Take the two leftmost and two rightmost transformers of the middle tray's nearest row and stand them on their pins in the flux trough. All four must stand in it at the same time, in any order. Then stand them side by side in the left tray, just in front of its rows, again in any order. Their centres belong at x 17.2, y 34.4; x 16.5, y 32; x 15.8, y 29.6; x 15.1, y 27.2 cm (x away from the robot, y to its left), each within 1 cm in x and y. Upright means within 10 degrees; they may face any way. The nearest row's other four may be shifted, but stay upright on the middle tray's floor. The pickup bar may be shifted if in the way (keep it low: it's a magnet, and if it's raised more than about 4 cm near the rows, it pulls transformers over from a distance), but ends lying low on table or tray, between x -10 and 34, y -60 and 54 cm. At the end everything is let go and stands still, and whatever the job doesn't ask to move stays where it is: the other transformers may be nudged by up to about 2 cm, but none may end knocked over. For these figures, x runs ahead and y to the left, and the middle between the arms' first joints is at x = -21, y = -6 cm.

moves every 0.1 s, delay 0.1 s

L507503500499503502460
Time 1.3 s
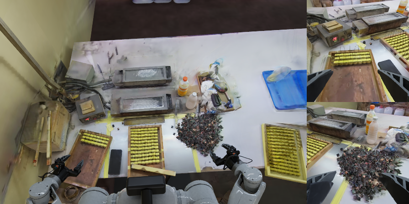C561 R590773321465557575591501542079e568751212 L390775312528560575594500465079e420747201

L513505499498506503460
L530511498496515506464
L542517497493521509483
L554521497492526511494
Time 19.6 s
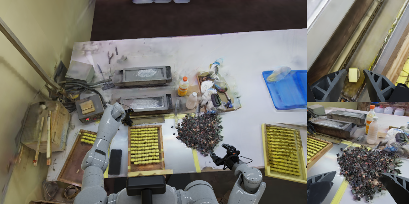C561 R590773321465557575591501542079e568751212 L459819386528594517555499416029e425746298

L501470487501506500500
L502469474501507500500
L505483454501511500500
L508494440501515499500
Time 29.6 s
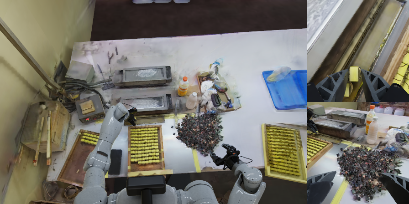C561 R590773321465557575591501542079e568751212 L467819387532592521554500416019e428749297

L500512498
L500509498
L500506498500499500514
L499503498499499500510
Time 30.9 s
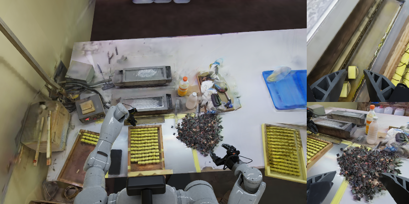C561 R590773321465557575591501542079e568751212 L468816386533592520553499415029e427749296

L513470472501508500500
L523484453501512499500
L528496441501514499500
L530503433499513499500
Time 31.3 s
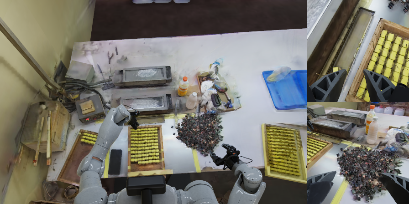C561 R590773321465557575591501542079e568751212 L477806370537592516540500408029e419752289

L530502434500512499500
L531502434500512499500
L531502433500512499500
L531502433500512499500
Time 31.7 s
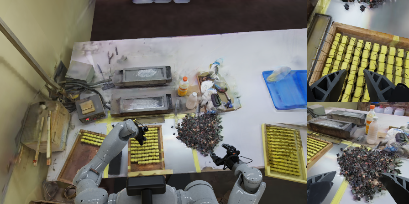C561 R590773321465557575591501542079e568751212 L490806345540591510524500403029e415757277

L530502433500512498500
L529507436500512498500
L527512439499512499500
L520519454499508499500
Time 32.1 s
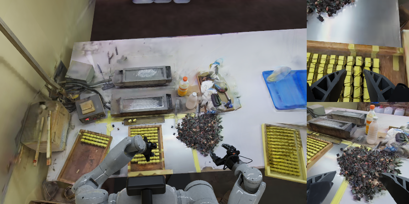C561 R590773321465557575591501542079e568751212 L503808321543590504508500400029e415761268

L513523470500503499500
L506521483
L503516489
L501510495e509506488
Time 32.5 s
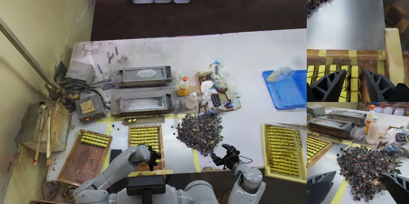C561 R590773321465557575591501542079e568751212 L507816314544590503505501400029e417764262

L500506495e509506488
L501503496
L500502498
hold
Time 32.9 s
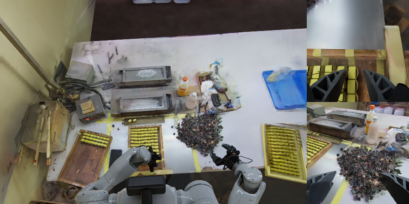C561 R590773321465557575591501542079e568751212 L507817313544590503505501400029e419765259

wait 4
L500503497
L500507493499501500500
L499509493
L498509495
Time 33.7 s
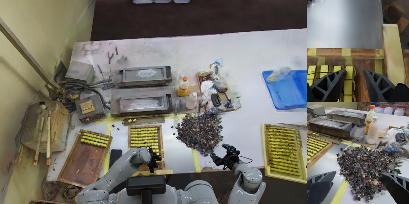C561 R590773321465557575591501542079e568751212 L507819311544590502504500400029e419765257

L498505489
L498503482e502503481
L500496487e504503486
L502492491
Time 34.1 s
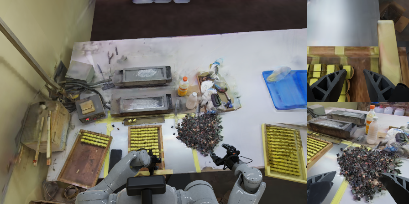C561 R590773321465557575591501542079e568751212 L507820307544590502504500400029e420766254

L501493505
L501493515
L500497512
L500498507
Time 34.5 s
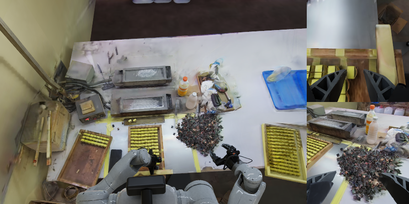C561 R590773321465557575591501542079e568751212 L507818309544590501504499400029e420766255

L501499502
L501499502e504501498
hold
hold
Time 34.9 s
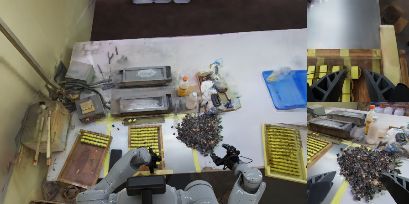C561 R590773321465557575591501542079e568751212 L507817310544590502504500400029e421766256

hold
hold
L500505500500501500500
L500511500500502500500
L500513500
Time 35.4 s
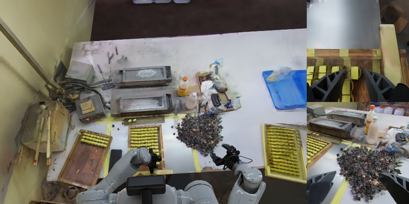C561 R590773321465557575591501542079e568751212 L508819310544590501502500400029e422766255

L500512500
L500507500500500500480
L500502500500500500480
L500499500500500500490
